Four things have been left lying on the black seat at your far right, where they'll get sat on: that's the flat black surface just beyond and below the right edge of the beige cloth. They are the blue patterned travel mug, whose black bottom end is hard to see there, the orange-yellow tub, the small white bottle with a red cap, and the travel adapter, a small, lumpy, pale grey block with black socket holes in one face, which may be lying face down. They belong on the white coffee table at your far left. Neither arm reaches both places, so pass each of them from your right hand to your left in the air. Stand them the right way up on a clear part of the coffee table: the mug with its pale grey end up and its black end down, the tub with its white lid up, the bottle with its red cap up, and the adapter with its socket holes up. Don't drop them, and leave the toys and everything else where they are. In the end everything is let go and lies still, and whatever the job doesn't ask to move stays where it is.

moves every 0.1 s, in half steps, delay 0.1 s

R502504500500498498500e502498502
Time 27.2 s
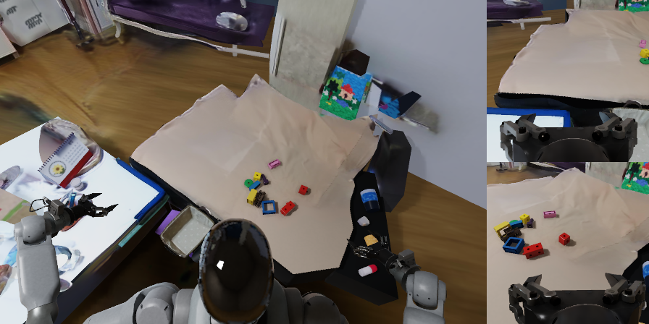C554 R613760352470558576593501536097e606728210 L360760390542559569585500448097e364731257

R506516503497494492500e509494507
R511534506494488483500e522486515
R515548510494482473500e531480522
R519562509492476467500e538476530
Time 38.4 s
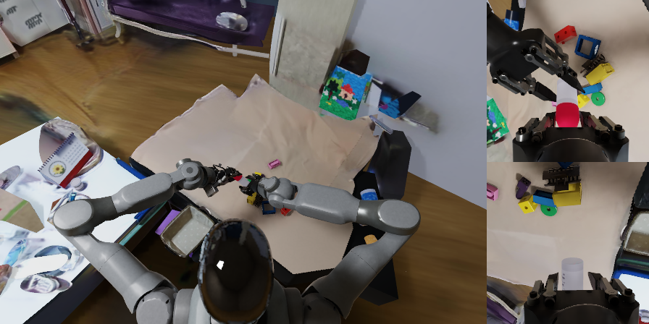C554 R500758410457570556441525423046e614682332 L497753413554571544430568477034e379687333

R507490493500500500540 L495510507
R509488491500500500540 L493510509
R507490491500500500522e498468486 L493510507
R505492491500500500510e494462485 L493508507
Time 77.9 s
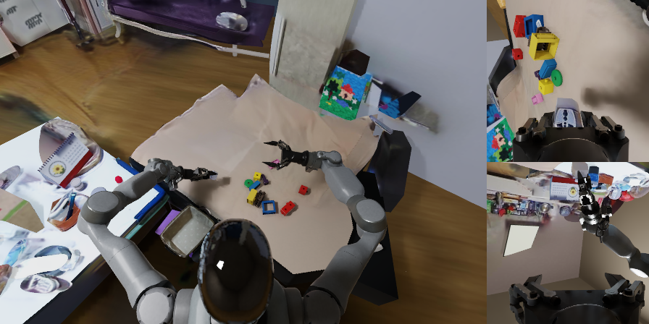C554 R521735433401487509490510401096e609715342 L459794437574560530436576507040e384699341

L195604500503486581490e460496454
L201574489502486577490e464498457
L220546480501486569490e468498457
L252524472500486559490e473498462
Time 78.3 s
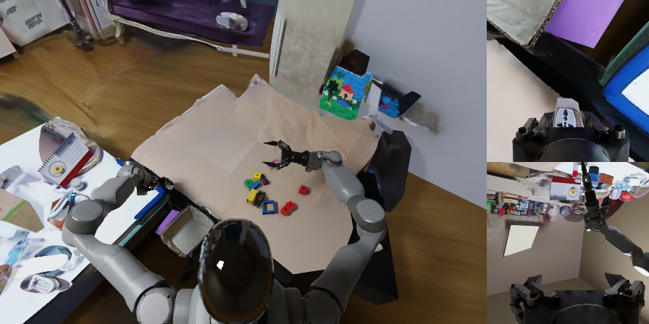C554 R521735433401487509490510401096e609715342 L397815436526590536404528501040e376699333

L296508472499488548490e478498469
L350498477501492536490e485500478
L413496486501496520490e492500487
L466498495501498508490e497500495
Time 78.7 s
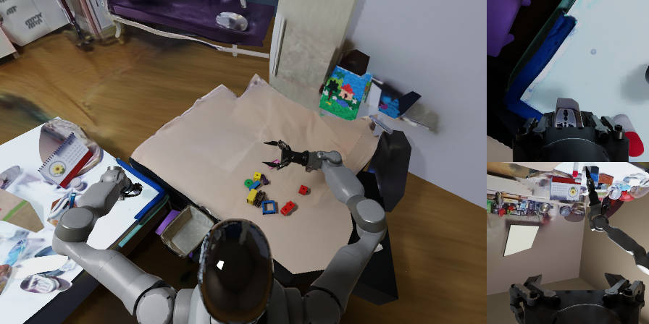C554 R521735433401487509490510401096e609715342 L360817430495593536400497495040e372698327

L492498503
L497496504
L499498504
L499498504
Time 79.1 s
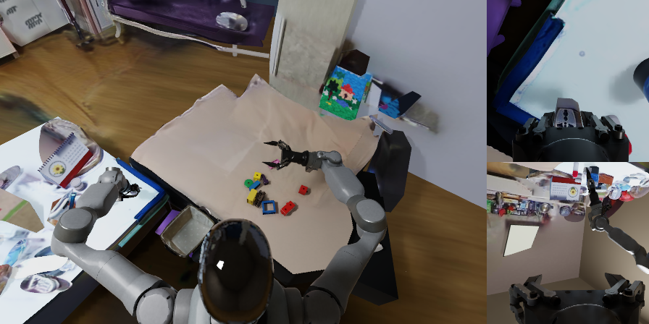C554 R521735433401487509490510401096e609715342 L357817430493593536400494494040e372699326

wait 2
L500530502
L500560502
L501574496
L496542499
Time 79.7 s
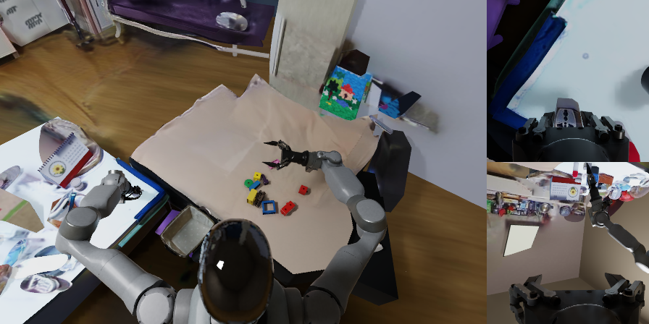C554 R521735433401487509490510401096e609715342 L357824430493593537400494494040e373701329

L498520500e514502518
L499510504e512496516
L498512500
L494508499
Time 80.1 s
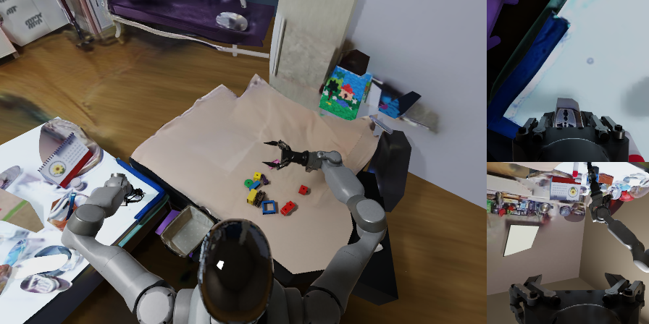C554 R521735433401487509490510401096e609715342 L358829430493593537400494494040e375703332

L496504497498500500515
L498502500500500500515
L498500500500500500513
hold
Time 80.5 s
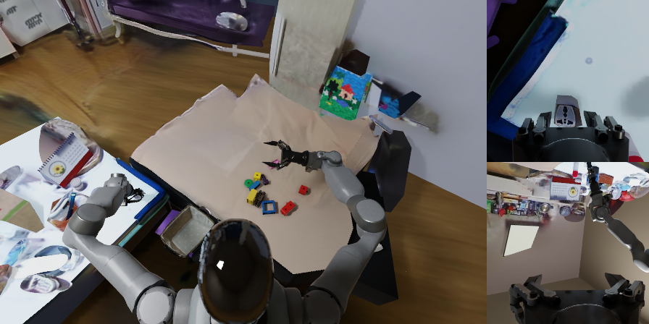C554 R521735433401487509490510401096e609715342 L357830431493593537400494494051e376703333

L501502496
hold
hold
L501456492500500500540
L502412486500500500540
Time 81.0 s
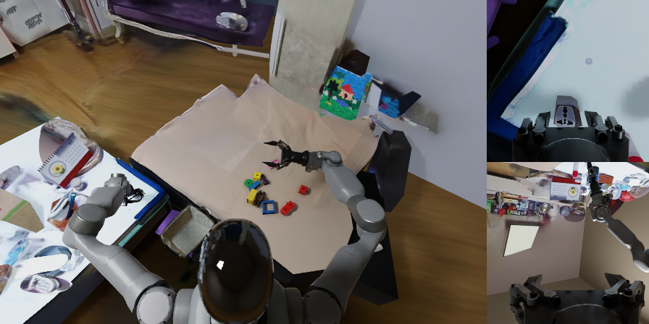C554 R521735433401487509490510401096e609715342 L357829430492593536400494494058e375702332

L506432497502500500532
L512482500500502498513e500484498
L509506495e505494507
hold
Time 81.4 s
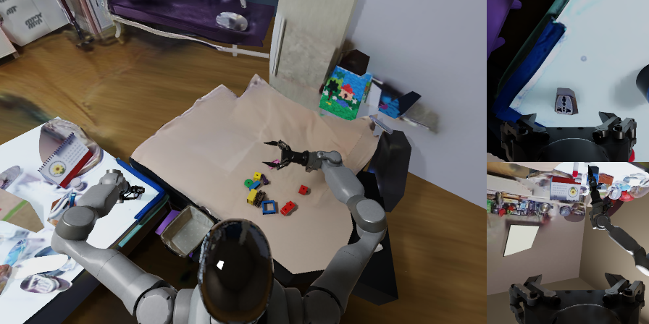C554 R521735433401487509490510401096e609715342 L358819428493593536400495494095e372697327

L499496506
L499496504
L501498504
hold
hold
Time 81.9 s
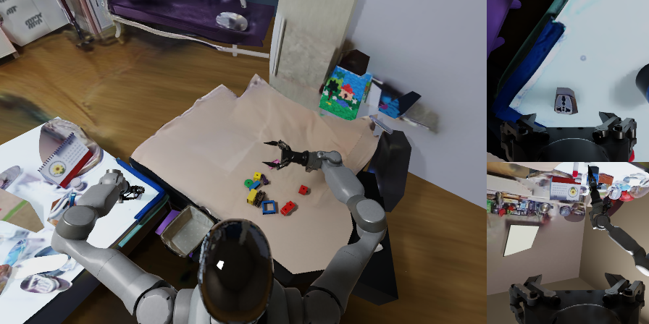C554 R521735433401487509490510401096e609715342 L357819428493593536400494494095e373697328

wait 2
R506506501496502497500e505496497
R521524507489504490500e511488491
R543550512481510479500e518476484
R572576518472516468500e528466476
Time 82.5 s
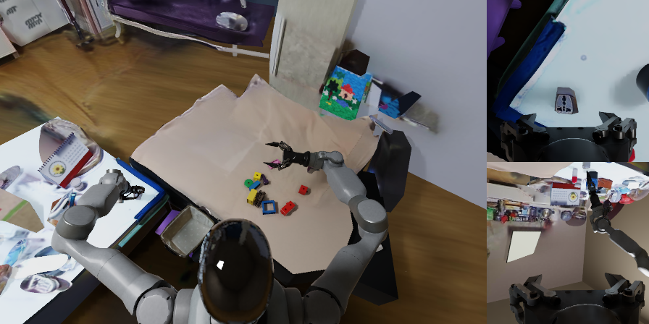C554 R524738434401493512488505401096e610713341 L358819428493593536400494494095e373697328

R609602517461522460500e537458465
R642624511456530456500e540454457
R680644497451538449500e546452448
R718658473445544446500e547452440
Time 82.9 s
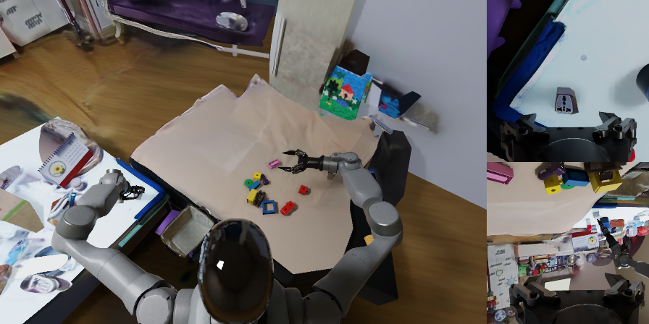C554 R547760438408527527468483407096e617705334 L358819428493593536400495494095e373697328

R748660445443548446500e545458434
R767660410443550444500e544462431
R772650374443552446500e540468427
R662588411466532469500e524482455
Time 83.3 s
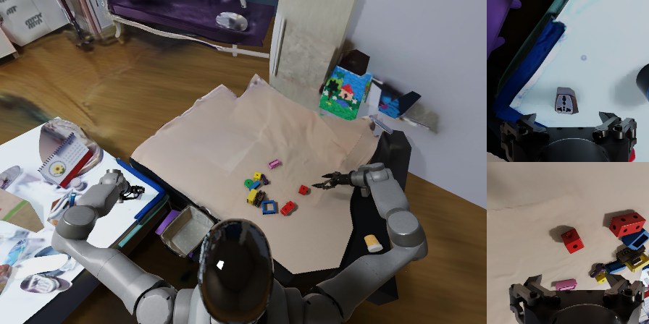C554 R598792426439572534430471435096e625697322 L358819428493593536400495494095e373697328

R652578392467530473500e522488457
R686590350455538463500e523486447
R721598306449544459500e529492435
R676578308454536465500e524496443
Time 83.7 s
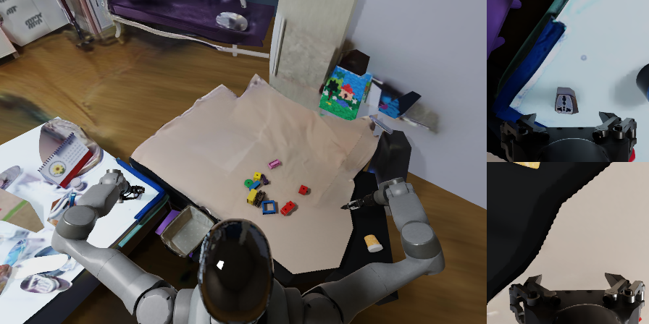C554 R636810399468592522409477465096e630694312 L358819428493593536400495494095e373697328

R630554334461528474500e516498454
R588538371472520482500e513500465
R551520422483510490500e507500479
R517508468493502495500e503500490
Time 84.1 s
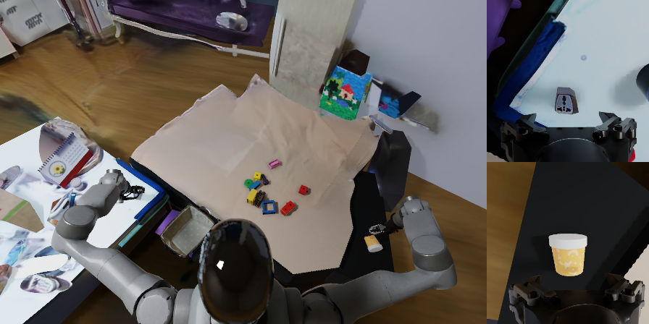C554 R661820369487599502402488487096e634694303 L358819428493593536400495494095e373697328

R501502496
hold
hold
hold
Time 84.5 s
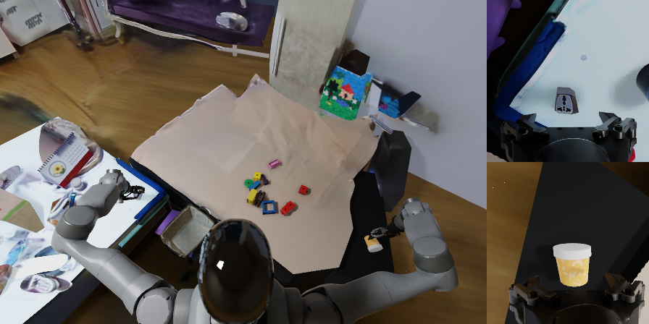C554 R662821367489599501401489488096e634694303 L358819428493593536400495494095e373697328

R494530499
R492558499
R492556497
R497538506e487510539
R497534508e484508540
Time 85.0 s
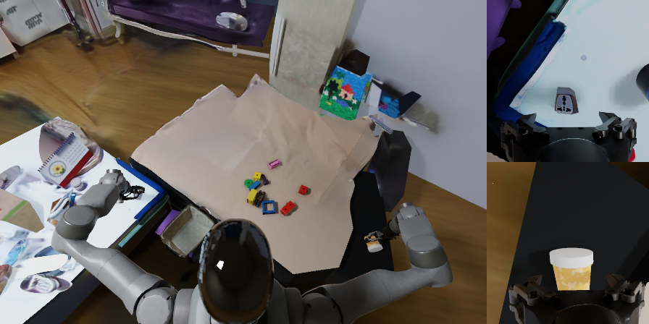C554 R660830367488599501401488489096e633698306 L358819428493593536400495494095e373697328

R502530498498496498484
R502524498498498500484
R502510502500500500460
R501502506500500500460
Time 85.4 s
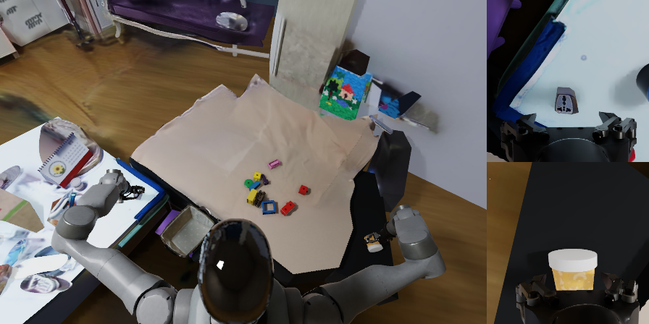C554 R660836366488599500401488488079e631699311 L358819428493593536400495494095e373697328

R501498506502498500460
R499498504502498500460
R499498504500500500460
R500500502500500500460
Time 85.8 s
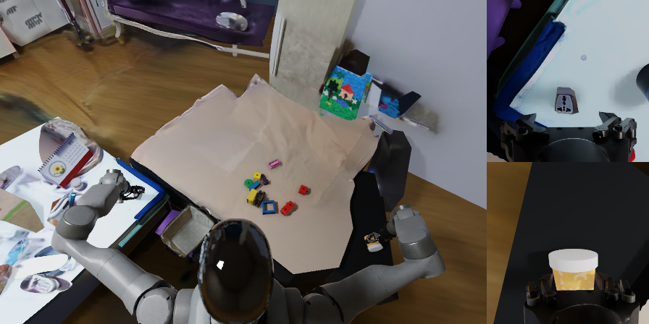C554 R660836367488599501402488487064e631699311 L358819428493593536400495494095e373697328

R502470502
R500438502
R498456502e500466488
R495490495e495484503
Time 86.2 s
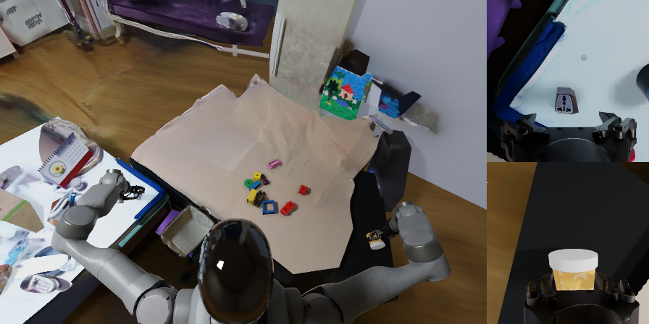C554 R661829368488599501401489487064e632696309 L358819428493593536400495494095e373697328

R499504490
hold
R497498504
R497498504
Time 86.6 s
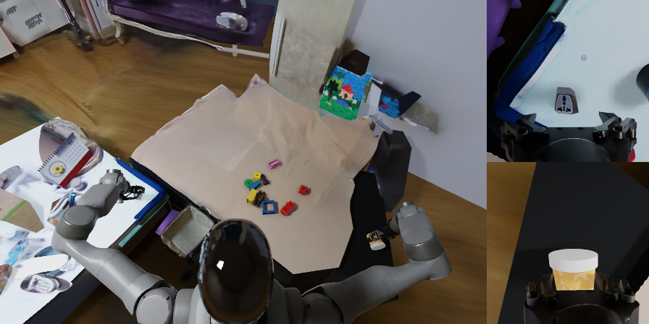C554 R660828367488599501402488487064e632694309 L358819428493593536400495494095e373697328

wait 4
R499498504502502500490e503498494
R500496514512506502490e509498479
R498494528524512505490e516500458
R495492536533520509490e523506437
R493486552543528512490e528514417
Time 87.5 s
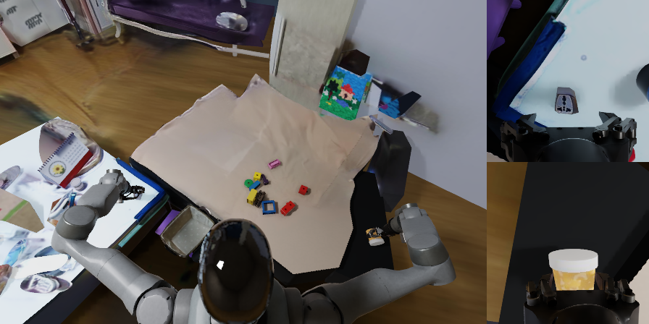C554 R660826373486598514401488492064e633694304 L358819428493593536400495494095e373697328

R487476567552534515490e528526403
R483466578558544520490e525542392
R478456586561554527490e520562388
R474448589562562533490e513586391
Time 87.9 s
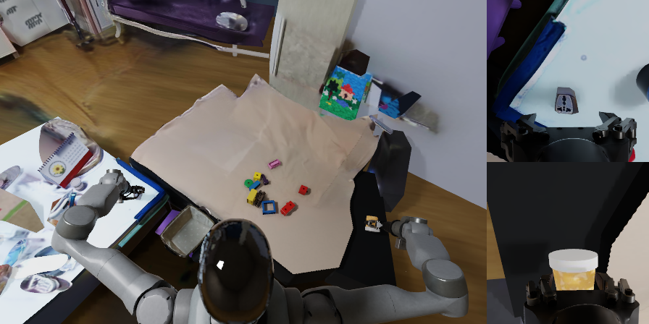C554 R659819390487583554404477512064e638700286 L358819428493593536400495494095e373697328

R466444588559568540490e501608401
R459432591557574552490e489622416
R438446586548576563490e477656430
R389480570535568580490e461672458
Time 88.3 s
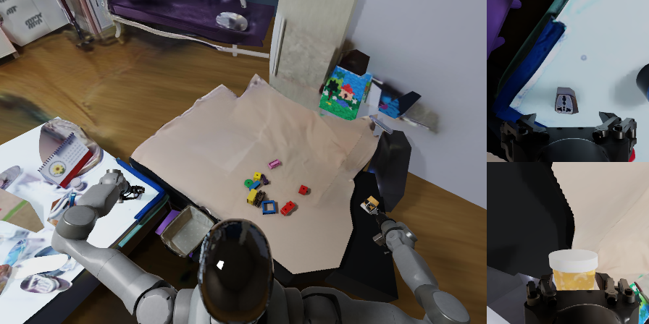C554 R656804410505551586429441539064e638719269 L358819428493593536400495494095e373697328

R357478573526556586490e450660493
R313466581518542591490e440652524
R269462577509526594490e431642549
R232438572505510594490e424628566
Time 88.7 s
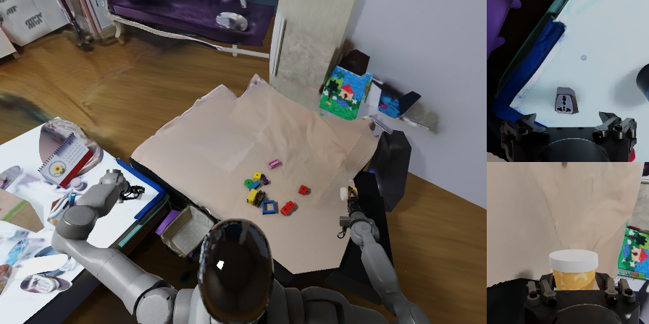C554 R628800424512545589495411545064e628750269 L358819428493593536400495494095e373697328

R210416557500494589490e422608580
R204390538497482580490e423588588
R219374514497474568490e425568589
R251372492496470556490e432550582
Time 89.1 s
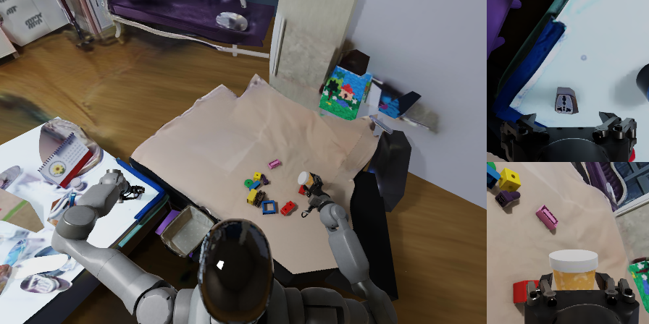C554 R573784433481547587545426550064e614769284 L358819428493593536400495494095e373697328

R295384478498470544490e442534569
R348406475500476530490e457522551
R410444480500486516490e474512531
R461474491501492506490e488506513
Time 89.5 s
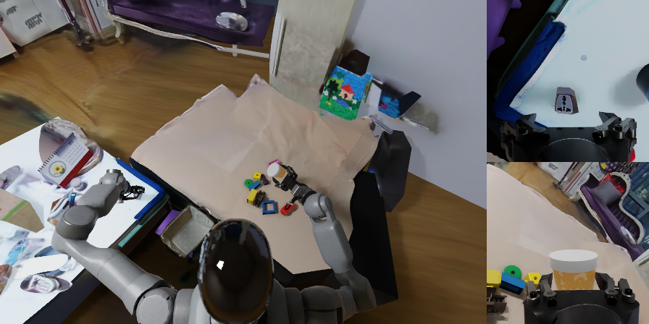C554 R537764430455540580554441560064e604776296 L358819428493593536400495494095e373697328

R488492496
R496496499
R498496500
R498496500
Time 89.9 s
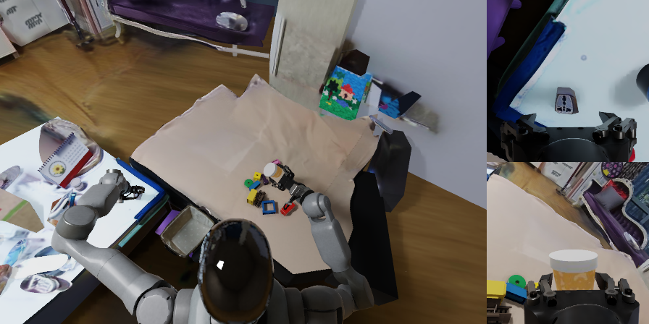C554 R534762429453539579553442561064e603776298 L358819428493593536400495494095e373696328

R496496499
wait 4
L547488525505506497500e505496507
L675452581516524484500e521484525
L851394631529550466500e542470548
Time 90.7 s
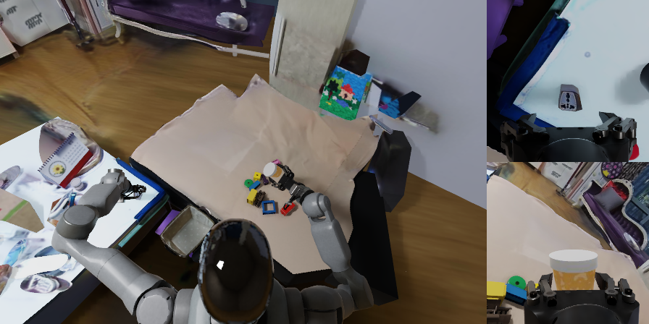C554 R534762429452539579553442561064e603776298 L364817432496592539400496497095e374696329

L767416587520540474500e532478535
L830384554522550469500e539472540
L709426523515532480500e523482521
L865354500523556467500e549466541
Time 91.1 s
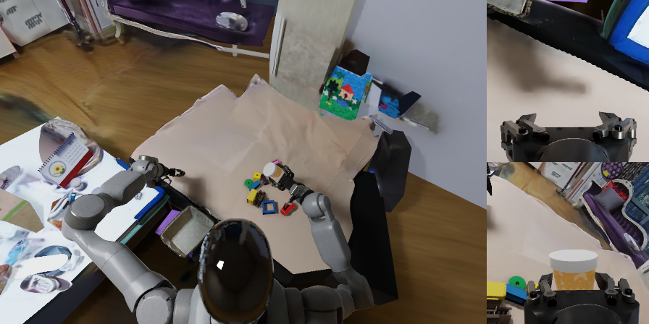C554 R534762429452539579553442561064e603776298 L424797450527582550405514529095e380691336

L724406486515534480500e529480522
L845348430520558469500e551466537
L706406444513536480500e530480520
L776368387513552476500e547468529
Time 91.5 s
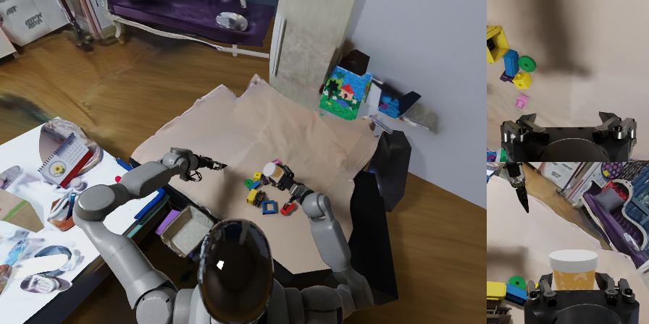C554 R534762429452539579553442561064e603776298 L481773445557568547423524559095e388686343

L756368360513550476500e545470524
L693400385511540481500e536476519
L582458433505520493500e515490506
L525488477500506498500e504498503
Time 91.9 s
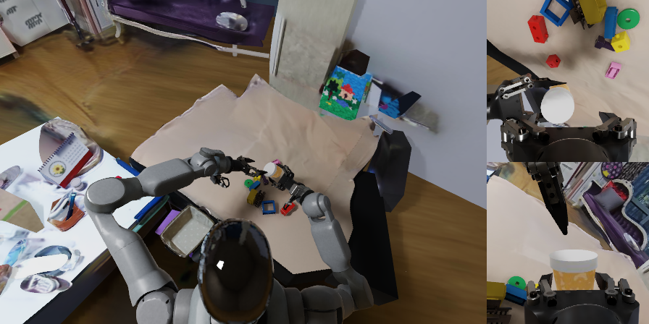C554 R534762429452539579553442561064e603776298 L522752424577555533446528579095e396680347

L521490483
hold
hold
hold
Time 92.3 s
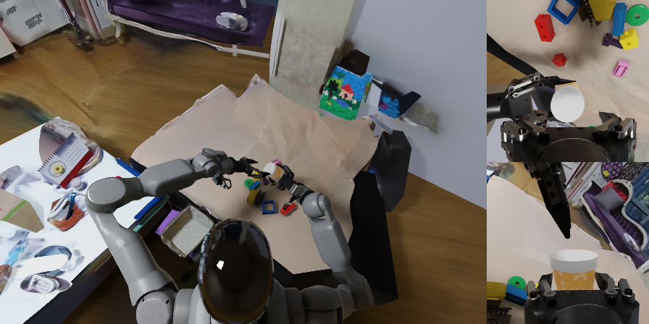C554 R534762429452539579553442561064e603776298 L525750422578555531448528581095e397680348

L508514503
L515526506500500498500
L531534510
L534530515
Re486510500 L527518512
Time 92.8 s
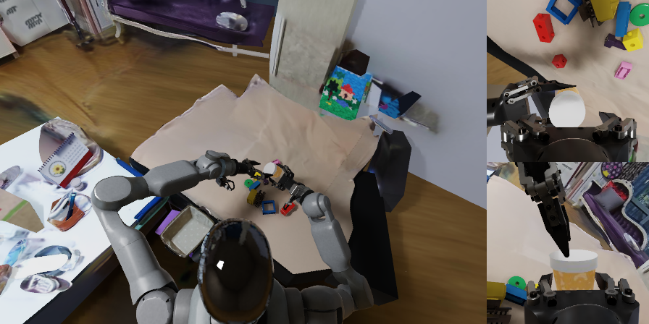C554 R534762429452539579553442561064e603777298 L529755423578554531448529581095e400683350

Re484512500 L520512513500500498491
L520512515500500498491
L519512509500500500493
L509502505500500500460
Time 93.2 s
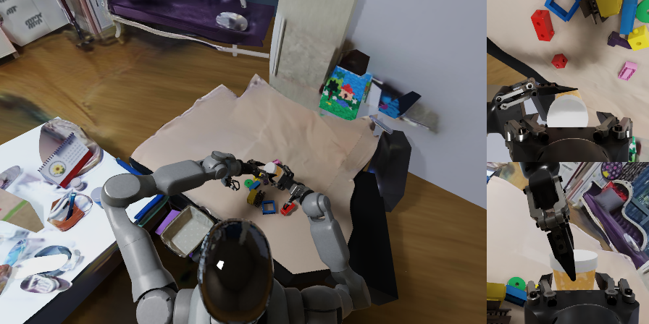C554 R533761429452539579553442561064e601778298 L534759425578554530449529581088e405684354

L503498505500500500460
L500500502500500500460
L500500502500500500460
L500500502500500500460
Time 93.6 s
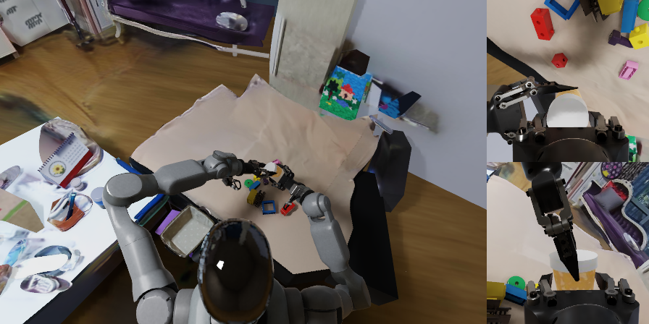C554 R534762429452539579553442561064e601778298 L535759425579554530449529581060e406685354

L500500502500500500460
R500500500500500502515
R500500500500500502515
R500500500500500500513
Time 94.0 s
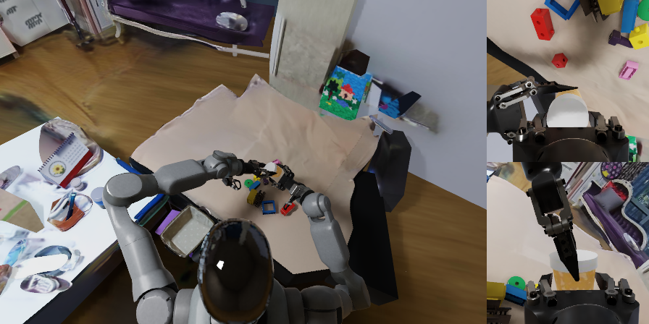C554 R534761429452539579554442561069e601778298 L535759425579554530449529581060e406685354

R502504500500502500505
hold
R500504500
hold
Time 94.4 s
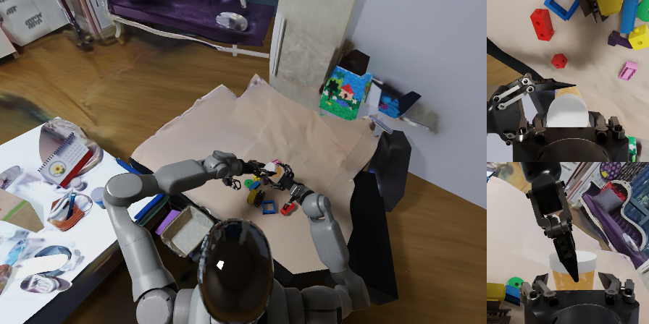C554 R534761429452538579554442561078e601778297 L535759425578554530449529581060e406685354

R505498495498500500519 L497502506
R508496489500500500519 L494504511
R510492487500500498514 L492506513
R508496489e491508493 L492506511
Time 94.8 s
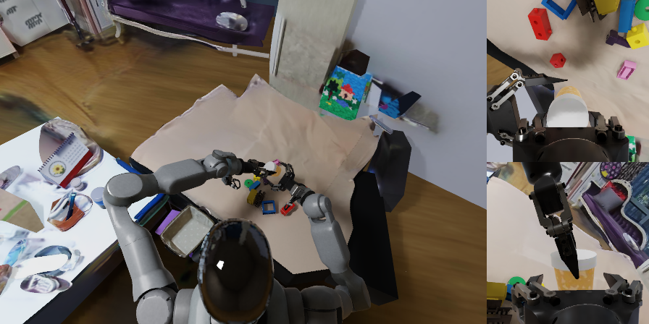C554 R534761428452539579554442561094e601778297 L534759427579554530449529581060e406685355

R507494491e487512494 L495506507
R503494492 L495508507
R503494492 L495508505
R503496492 L495506507
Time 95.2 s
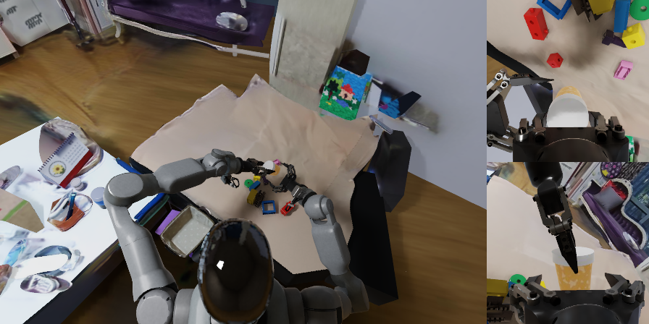C554 R536760426453539579554442561096e600779296 L533760429579554530449529581060e406686355

R503498494 L497504504
R505500497e488508496 L498504502
Re488508496 L498504498
hold
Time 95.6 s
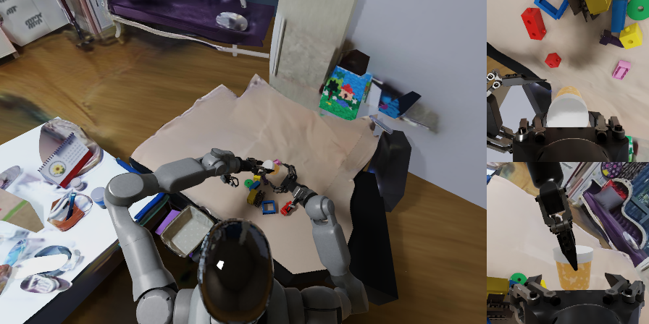C554 R536760425453539579553442561096e599780295 L532760430579554531449529581060e406686355

hold
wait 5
L472510514501496504490e491500495
L392534554502486514490e466496481
L277562596500474526490e435492459
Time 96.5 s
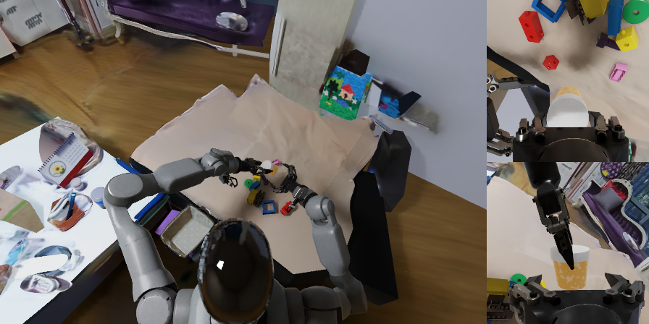C554 R536760425453539579554442561096e599780295 L528763431577556532447527580060e404686353

L161584619499460538490e410492437
L267552577498472526490e442496456
L229560547494468527490e437498447
L120588506485458538490e416502420
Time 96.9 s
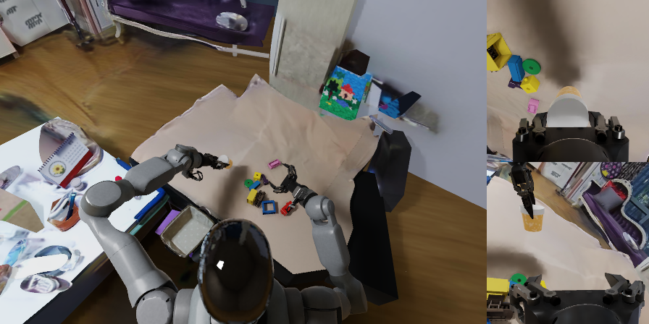C554 R536760425453539579554442561096e599780295 L476777448555571544427515567060e390685343

L178574510488460529490e431506432
L193572458482462526490e441512431
L152586389472458528490e433516412
L203574413481460524490e443518428
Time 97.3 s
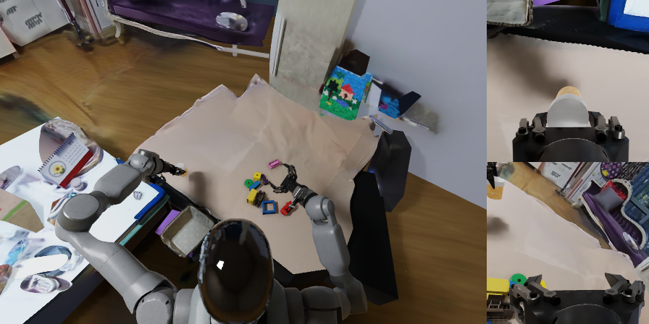C554 R536760425453539579554442561096e599780295 L409793442526586545410504544060e377686330

L262572380477466517490e458520436
L278564352474468515490e461522430
L309562377480470513490e467522443
L381546399485480508490e481518461
